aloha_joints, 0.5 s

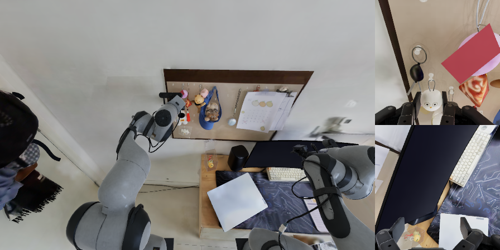R joints -17 -50 -15 -144 4 120 34, 356 -494 449, 49 1 -87, -79 -42 -45, 89. L joints -5 -11 -6 -117 24 164 -29, 680 166 572, 87 -5 -49, -5 -100 1, 36. Camera -63 75 1153, 70 1 -71, 0 -100 -2
[-0.080, -0.191, -0.113, -2.034, 0.412, 2.866, -0.500, 0.41, -0.297, -0.881, -0.256, -2.507, 0.075, 2.089, 0.595, 1.00]

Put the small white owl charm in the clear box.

[-0.085, -0.240, -0.109, -2.083, 0.405, 2.861, -0.479, 0.00, -0.297, -0.881, -0.256, -2.507, 0.075, 2.089, 0.595, 1.00]
